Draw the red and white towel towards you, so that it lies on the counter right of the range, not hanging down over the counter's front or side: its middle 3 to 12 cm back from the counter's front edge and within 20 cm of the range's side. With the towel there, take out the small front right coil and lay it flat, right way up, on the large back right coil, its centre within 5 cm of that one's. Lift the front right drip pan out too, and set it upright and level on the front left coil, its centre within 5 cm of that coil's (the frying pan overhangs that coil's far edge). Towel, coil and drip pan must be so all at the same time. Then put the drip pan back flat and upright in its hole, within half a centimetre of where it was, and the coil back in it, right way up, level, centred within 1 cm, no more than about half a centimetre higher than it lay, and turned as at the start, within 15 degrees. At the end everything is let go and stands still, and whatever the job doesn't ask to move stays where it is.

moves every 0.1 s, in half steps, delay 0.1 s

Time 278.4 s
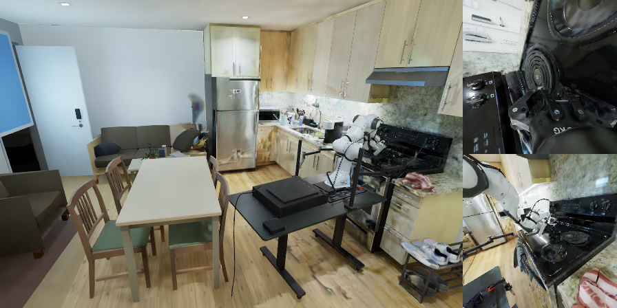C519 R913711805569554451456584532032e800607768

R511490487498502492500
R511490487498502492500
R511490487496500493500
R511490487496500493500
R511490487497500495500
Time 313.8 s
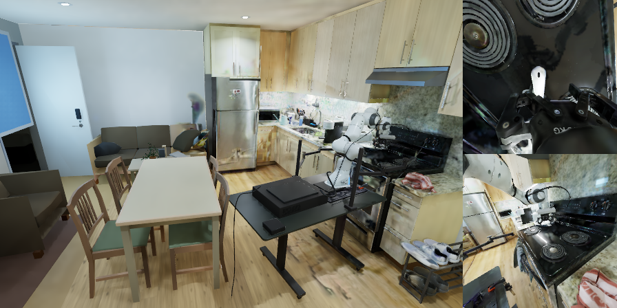C519 R889696833498600501403497522088e794600766

R488496486
R488496486
R486498485
R486504485
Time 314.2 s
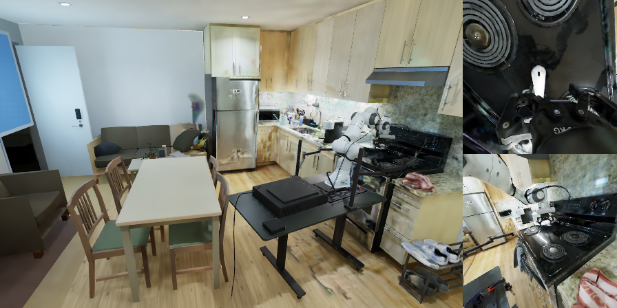C519 R889694833500600502403499523088e792598765

R488512486
R491514490
R497512495
R500508498
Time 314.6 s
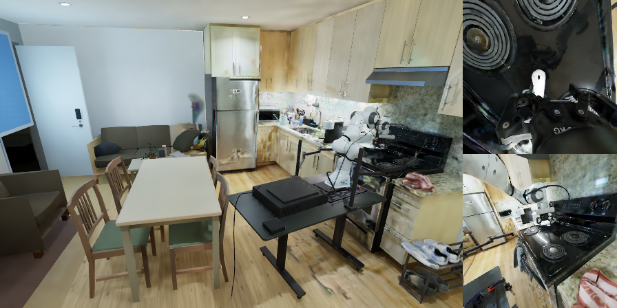C519 R887696831500600502403499523088e791597764

hold
R503500503
R503500503
R503500503
R503500503
R503500503
R503500503
R503500503
R503500503
R503500503
R503500503
R503500503
R503500503
hold
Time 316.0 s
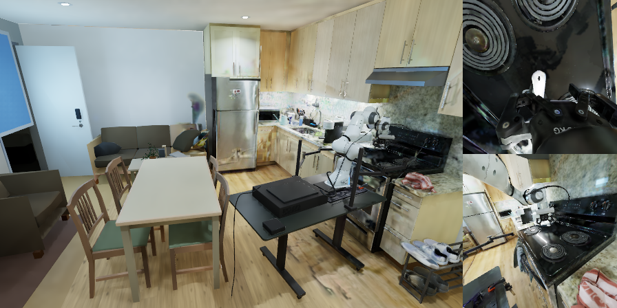C519 R887696831500600502403500523088e791597764

hold
hold
hold
hold
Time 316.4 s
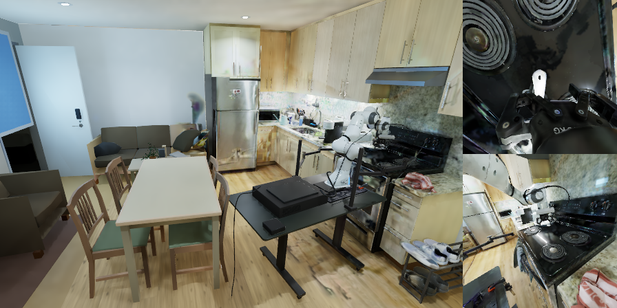C519 R887696831500600502403500523088e791597764

hold
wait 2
R507486494
R515472492
R514436490
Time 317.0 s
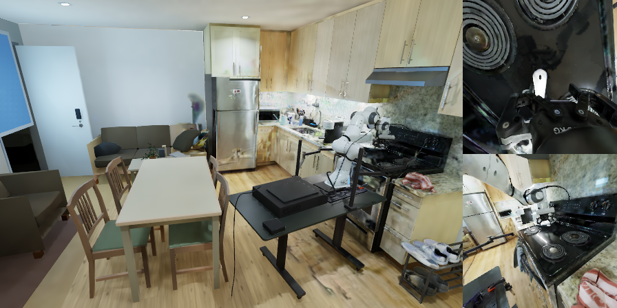C519 R888695832500600502403500523088e791597764

R512406489
R495386472
R478376454
R460396432
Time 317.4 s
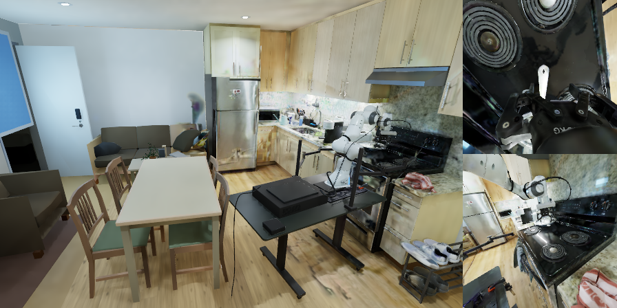C519 R889682830500600501403500523088e790595762

R450420416
R439444406
R442470420
R438474419499494502500
